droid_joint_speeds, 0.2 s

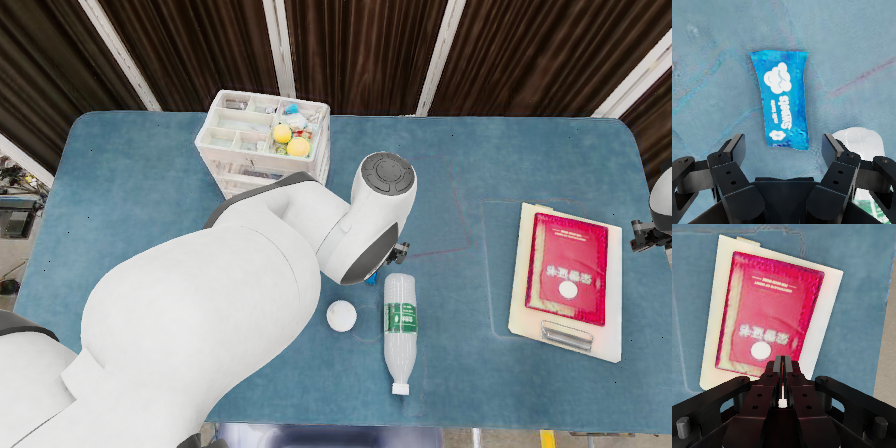R joints -42 14 16 -119 -5 132 -72, 517 -513 189, 0 0 -100, 7 -100 0, 1. L joints -28 24 -3 -122 2 145 -63, 492 -44 81, 0 1 -100, -26 -96 -1, 69. Camera 237 -5 864, 37 3 -93, 9 -100 0

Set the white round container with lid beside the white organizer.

[0.00, 0.00, 0.00, 0.00, 0.00, 0.00, 0.00, 0.99, 0.06, -0.35, -0.11, -0.51, 0.02, 0.18, 0.42, 0.14]
